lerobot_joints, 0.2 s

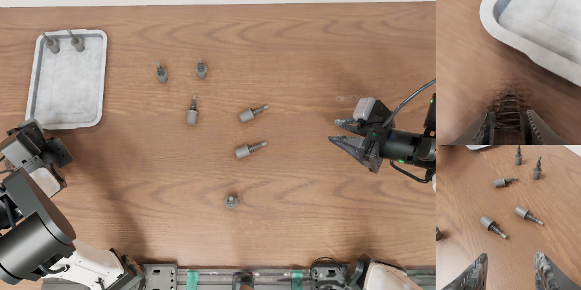R joints -16 74 55 -51 -59 -66, 281 -182 216, 41 77 -48, 88 -47 0, 36. L joints 39 103 38 18 6 6, 316 491 16, 58 35 -73, 51 -86 0, 18. Camera 28 39 888, 32 2 -95, 0 -100 -2
{"right_j1.pos": -15.6, "right_j2.pos": 73.7, "right_j3.pos": 55.0, "right_j4.pos": -51.0, "right_j5.pos": -59.1, "right_j6.pos": -66.3, "right_grip.pos": 37, "left_j1.pos": 39.2, "left_j2.pos": 102.9, "left_j3.pos": 37.6, "left_j4.pos": 17.8, "left_j5.pos": 6.1, "left_j6.pos": 5.8, "left_grip.pos": 18}

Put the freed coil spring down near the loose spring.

{"right_j1.pos": -15.5, "right_j2.pos": 75.8, "right_j3.pos": 56.4, "right_j4.pos": -51.5, "right_j5.pos": -58.1, "right_j6.pos": -66.2, "right_grip.pos": 37, "left_j1.pos": 39.3, "left_j2.pos": 103.0, "left_j3.pos": 38.7, "left_j4.pos": 17.2, "left_j5.pos": 6.0, "left_j6.pos": 5.3, "left_grip.pos": 4}
